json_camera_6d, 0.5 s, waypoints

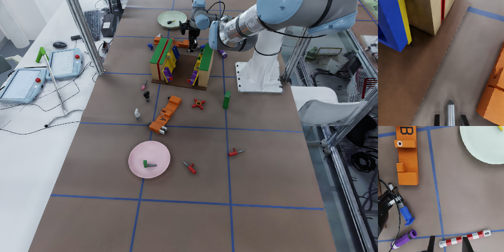R 39 -815 1523, 26 60 76, 20 -80 57, 40. L 16 -531 1608, -14 60 79, -25 -79 55, 31. Camera 1026, 0 -58 -82
{"right": {"position": [0.039, -0.815, 1.523], "rotation": [-0.945, -0.008, 0.327, 0.202, -0.799, 0.566], "gripper": 0.040}, "left": {"position": [0.016, -0.531, 1.608], "rotation": [-0.957, 0.119, -0.265, -0.252, -0.793, 0.554], "gripper": 0.031}}

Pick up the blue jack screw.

{"right": {"position": [0.039, -0.815, 1.523], "rotation": [-0.942, -0.002, 0.336, 0.203, -0.801, 0.563], "gripper": 0.040}, "left": {"position": [0.016, -0.530, 1.609], "rotation": [-0.957, 0.122, -0.264, -0.252, -0.798, 0.547], "gripper": 0.000}}
